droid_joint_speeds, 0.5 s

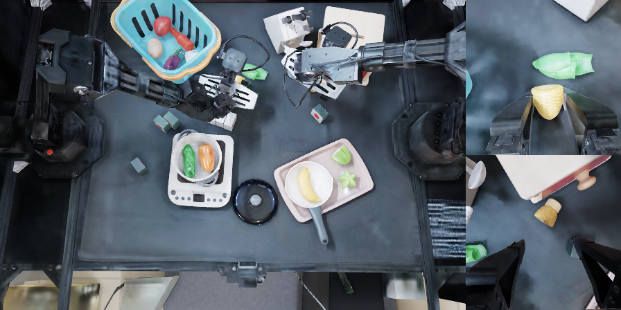R joints -13 7 22 -19 70 124, 131 -160 80, 27 -21 -94, -62 -79 0, 61. L joints 3 25 23 71 45 -121, 168 27 16, 69 -27 -67, -36 -93 0, 28. Camera -314 27 1000, 27 1 -96, 1 -100 -1

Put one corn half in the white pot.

[0.00, 0.00, 0.00, 0.00, 0.00, 0.00, 0.00, -0.27, -0.28, 0.00, -0.50, 0.33, 0.21, 1.00]
